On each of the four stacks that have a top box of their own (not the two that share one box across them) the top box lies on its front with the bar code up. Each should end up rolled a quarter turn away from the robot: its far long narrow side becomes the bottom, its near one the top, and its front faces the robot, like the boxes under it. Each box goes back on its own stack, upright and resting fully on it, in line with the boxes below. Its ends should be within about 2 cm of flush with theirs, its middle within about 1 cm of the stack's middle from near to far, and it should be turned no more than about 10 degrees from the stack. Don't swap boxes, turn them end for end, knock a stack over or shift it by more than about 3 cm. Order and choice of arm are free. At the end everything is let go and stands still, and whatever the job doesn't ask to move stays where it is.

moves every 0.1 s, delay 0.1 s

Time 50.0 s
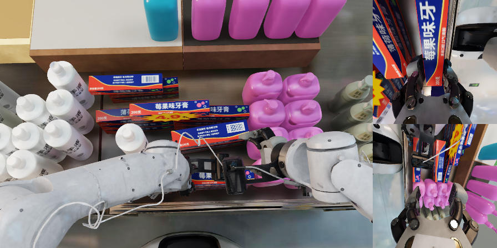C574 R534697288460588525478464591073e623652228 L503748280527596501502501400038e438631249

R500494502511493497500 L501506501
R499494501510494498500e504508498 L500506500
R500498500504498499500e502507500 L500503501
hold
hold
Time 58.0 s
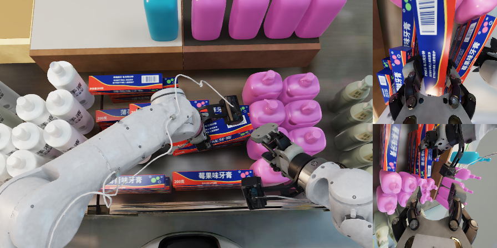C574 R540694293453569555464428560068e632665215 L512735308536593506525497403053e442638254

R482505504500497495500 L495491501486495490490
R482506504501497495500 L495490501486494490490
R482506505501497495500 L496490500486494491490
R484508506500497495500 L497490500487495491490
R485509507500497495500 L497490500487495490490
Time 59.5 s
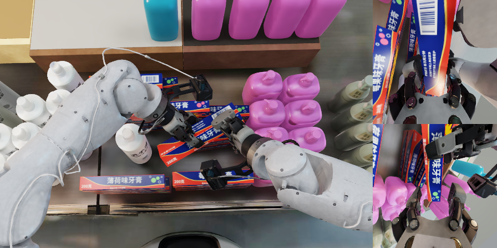C574 R522709306458574553451432555068e619660238 L506721302561575477531450419053e426647255

R496508504 L501497502
R496507504 L501497502
R496507503 L501498501
R496507503 L501498501e496504500
R497506502 L501498501e496505501
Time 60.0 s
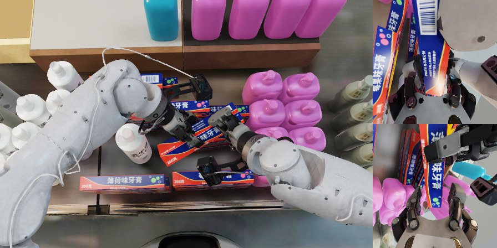C574 R520712308458574553451432555068e617661240 L506720302561576477531450419053e426647255

R498503501
R498502500
hold
hold
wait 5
R500500500500500499460
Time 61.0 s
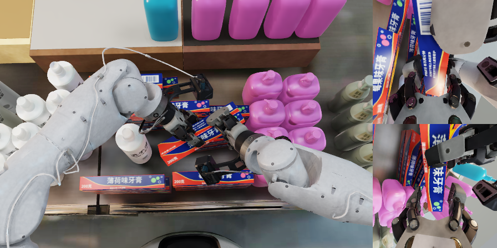C574 R520713308458574553451433555068e616661241 L507720302562575477531450419053e425648255

R500500500500500499460
R500499500500500500465
R501499500500500500481
R501499500501500500482
R500498500501500500483
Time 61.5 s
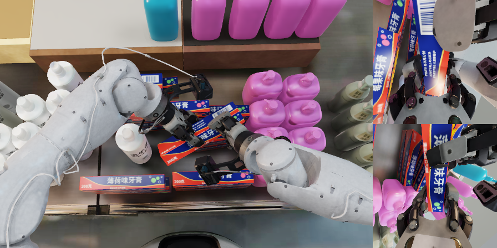C574 R520713308459574553450433555038e616661241 L506720302562575477531450419053e425648255

R500498500500500500483
hold
hold
L500500500500500500523
L500500500500500500523
R501501501498501500490 L494493502500500500517
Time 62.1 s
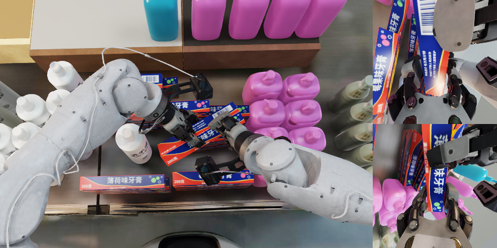C574 R520713308459574553450433555038e615661241 L507720302562575477531450419065e425648255

R503505502495503500490 L488486505
R504508503491505500490 L480481512504501503500
R504510502489506499490 L475480517508503505500
R503505503493504499490 L482486513506503504500
R503505503492504499490 L481493516508503505500
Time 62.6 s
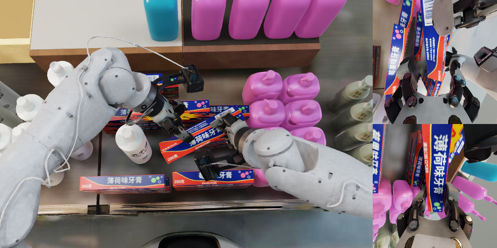C574 R521717308463581545453442567038e613660243 L498713307558579480531456416075e424645254

R505509503488506499490 L476498521511505507500
R504507503490505499490 L480497519509504506500
R504507504490505499490 L480501520509504507500
R505510503487507498490 L476504524512506509500
R504507503491505498490 L483502517509504507500
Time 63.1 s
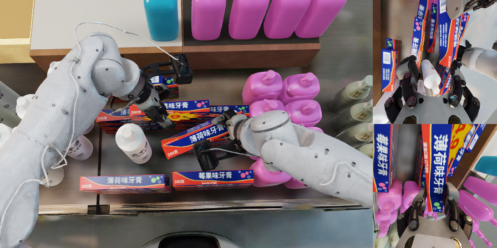C574 R523721309467589532458456579038e609658247 L489711315548587488528472408075e425643253

R504506503490505499490 L484503517509504507500
R505509502486507499490 L478506523512506509500e498504501
R504507505491505499490e487491506 L484504516508503506500e496507502
R504507504491505499490e486492507 L488505515507503504500
R506509502486507498490 L480508522511506507500
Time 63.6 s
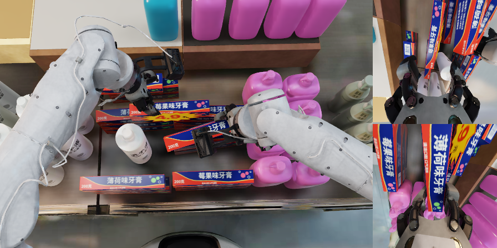C574 R525726309473595514467477591038e601655251 L478713327534594503522495403075e425644254

R505507504491505498490 L485507515508504506500
R504509504491505499490 L485509514507503506500
R504513501486506499490 L479511521511505508500
R505511503490505498490 L483509516508504506500
R505519504495503499490 L484511514507503505500
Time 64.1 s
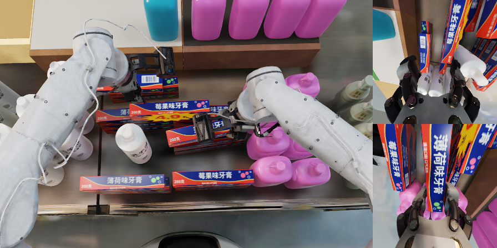C574 R527730310476597496476498597038e593655255 L468716338523596518513515402075e424645254

R505529502496502500490 L480515521509505507500
R505530500496502499490 L482515518507504506500
R502524499497501499490 L484517517504502504500
R499522500e501519503 L482520520503501502500
R500521499e503520502 L482521519503501502500
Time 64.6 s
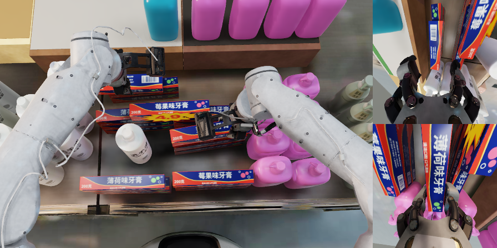C574 R529741312478597492479504598038e590660258 L459723348515595529504529404075e423650255

R498514498 L489515511
R499507500 L495515505
R500503500 L497517504
R500502500 L497518503e510504503
R500502500 L497515502e510501503
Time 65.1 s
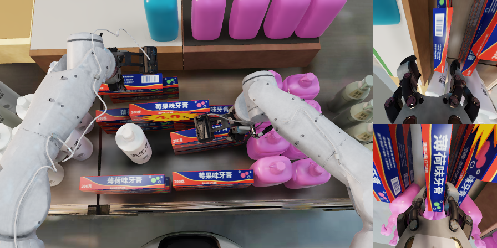C574 R529747311478597491479504598038e591665259 L455731353515594531504531405075e425656257

L494511503
R500501500 L495508503
L497509501
R500501500 L498509501
R500502500 L498509502e508501502
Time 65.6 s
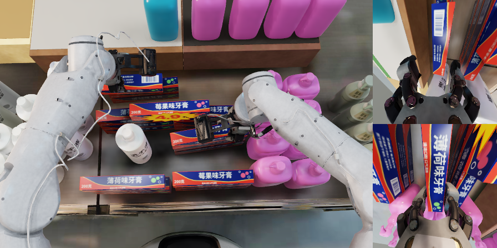C574 R529747311478597491479504598038e591666259 L453735354514594531503531405075e428657258

L498508502e509500502
L496503501
L498500501
hold
hold
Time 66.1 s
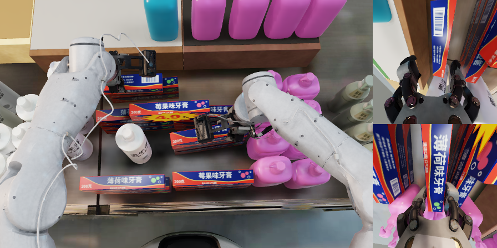C574 R528748311477597491479504598038e591666259 L453738354514594531503530405075e430658259

hold
R501500500500500500514 L499508500
R501500500500500500510 L499515500
R500485500500500500507 L500521499
R499474500 L500520499
R500472501 L500517500499500501500e511508502
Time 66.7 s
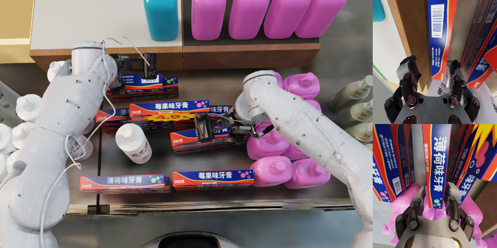C574 R529744311477597491479505598047e591665258 L453743355514594531503531405075e431661259

R501479500 L499517500e512508502
R500483499 L498517500
R500486499 L498516499
R500489499e503499499 L499513499
R500492499e503501499 L499510500
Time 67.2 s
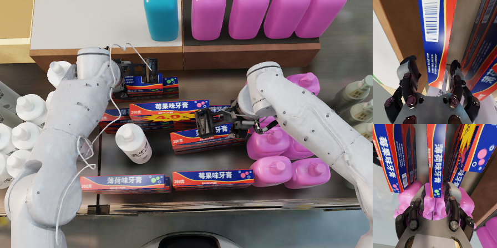C574 R529735312477597491480504598047e591659257 L453751355513594530503530405075e434665260

R498493499 L499509500
R499493499 L500509500
R499492500 L500509499e508502501
R500492500 L500508499e509502501
R500495500 L496504500
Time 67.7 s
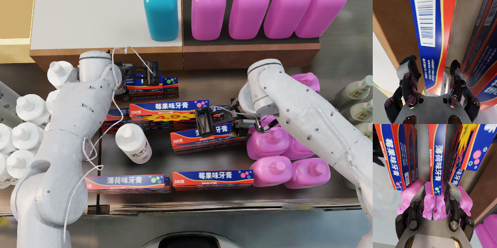C574 R529731311477597491479504598047e592659257 L454755354514594530504530405075e436667260

R500498500 L498501501
hold
hold
hold
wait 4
R501495497500501502531 L500500500500500500460
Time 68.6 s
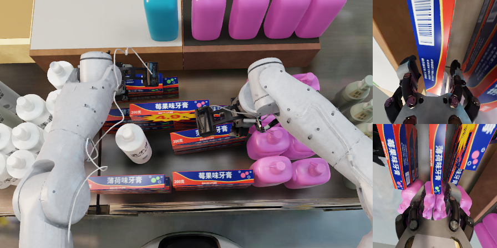C574 R529730311477597491479504598047e592658256 L453756354513594530503530405075e437667261

R501490494501502504531 L500500500500500500460
R503484491501503507520 L500500500500500500470
R503481489501504509500 L500500500500501500478
R505478489502505511500 L500491500500501500479
R505477487502505512500e532508480 L500482500500500500479
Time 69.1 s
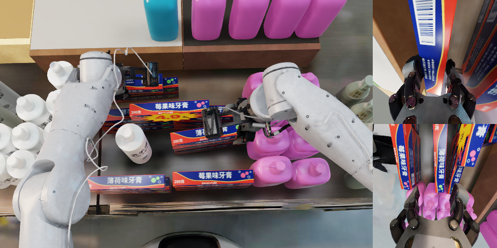C574 R530724307466594493484501599078e600657252 L453756354513594530502530405053e437666260

R506478488501505511500e529511481 L499469501
R504481488501504510500 L498461502501499500481e501472497
R503488492501503507500 L499468503501500500482e504478497
R503489493501502507500 L501469502504502500483
R503487493501503508500 L507466499506502498484
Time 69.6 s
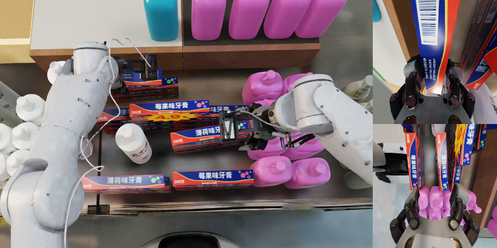C574 R532716303452588497491498600079e612660244 L453744354513594530503530405049e437658260

R504486493501504508500 L507461499507502497484
R504485492501504507500 L513464494508504496490
R504485492501503508500 L518468488508505496490
R503486492502503508500e515511484 L522469485508505495490
R504487492502504508500e514512484 L524474484507505495490
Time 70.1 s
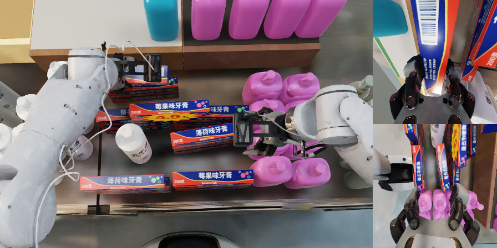C574 R534709299440580502498496600079e620662236 L460727351521589541499542409049e430639253

R504488492501503508500 L525479480505505496490
R504488493501503507500 L527482479505506496490
R503487492501504508500 L528484479504506496490
R503486491501504508500 L528487478502505496490
R504487492501503508500 L529488478501505496490
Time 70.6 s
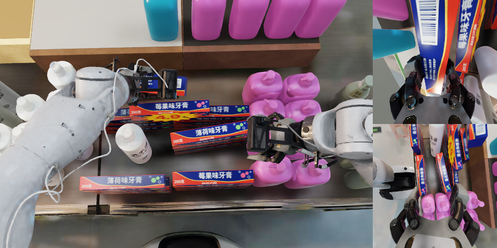C574 R536703295429571508505494600079e626666228 L474719341531583546494550413049e427629246

R504486492501503508500 L528489478499505496490
R504486492501504508500 L529490478498506496490
R504486492501504507500 L529490478498506496490
R504486492501503507500 L529491476495505496490
R504485492501503508500 L528491474493506496490
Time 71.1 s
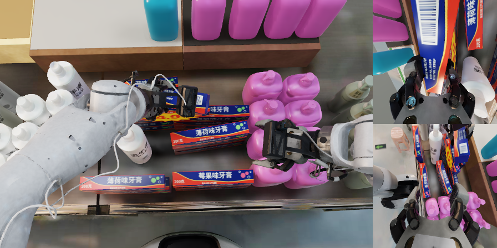C574 R538696291421560513512494599079e631669219 L488716329540583539489547412049e427625243

R504485492501504508500 L527491475493506496490
R503483491502504509500 L524489474491506495490
R503481489502504509500 L522488471488506495490
R503486492501504507500 L515489481492504496490
R501486492501503506500 L506485481497502498490
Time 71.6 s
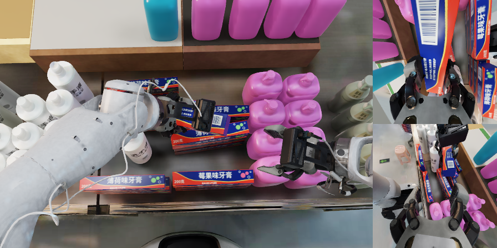C574 R539688287414548519519495598079e634672210 L500714315550585519483531407048e428623242

R500483491501503507500 L500481474497501499490
R500482491502504508500 L499479473
R491490496501504507500 L500475477
R481497499501503506500 L502471477
R482501499501501504500 L502474482
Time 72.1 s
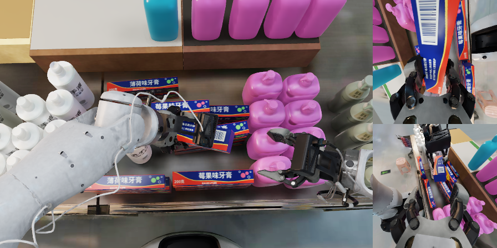C574 R537681284410536526526497596079e635674204 L501705303551585515483527405048e425617235

R479507501 L506479486
R476510506 L509483489
R476511504 L510485490
R486507501 L506490493
R489505501e498505510 L503495497
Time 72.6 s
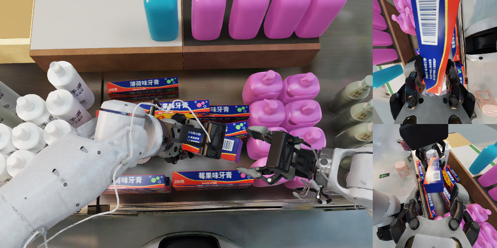C574 R527684286410533527527497596079e634673210 L504697296551584515483528406048e425612229

R488505503e497505511 L501497499
R488505502 L501498500
R491504502 L501498500
R493503502 L501498500
R493503502 L501498500
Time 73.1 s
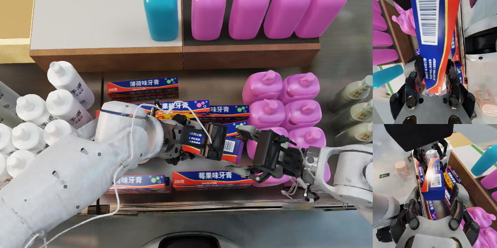C574 R521686287409533526527497596079e633673215 L504697296551584515482528406048e425612228

R493503502 L501498500e496503502
R493504502 L501498500e495503502
R495503502
R498502501
hold
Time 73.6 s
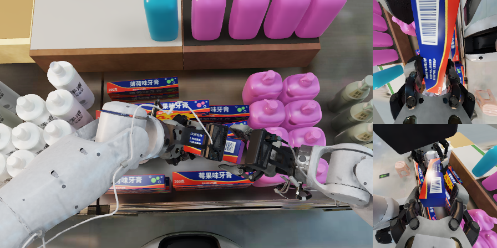C574 R518687288409533526526497596079e632673218 L504696296551585515482528406048e424612229

hold
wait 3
R500500500506498498460
R500500500513496497460
R500500500509498498465
R500500500502500500478 L501500498
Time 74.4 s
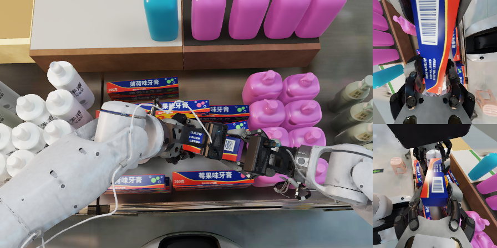C574 R518687288409533527523486596053e632673218 L504696296551584516482529406048e424612229

R500500500500500500480
R501500500500500500480
R501500500500500500480
hold
L501499499499501499529
L501499499499501499529
R500499501480508506490 L498500501501500499521
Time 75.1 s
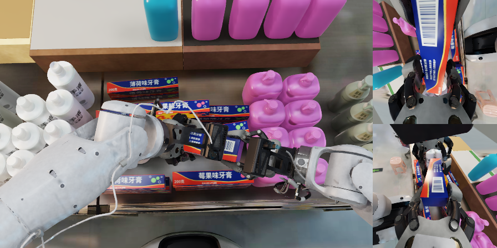C574 R518688288409533526523485596052e632674217 L505696295552584515482528406064e423613229

R500498500460515513490 L496500502503499499500
R499498499455516515490 L495499501504499497500
R499498499455516515490 L495497501505500496500
R499498499455517515490 L494497501506500495500
R499498499456517515490 L495496500507500494500
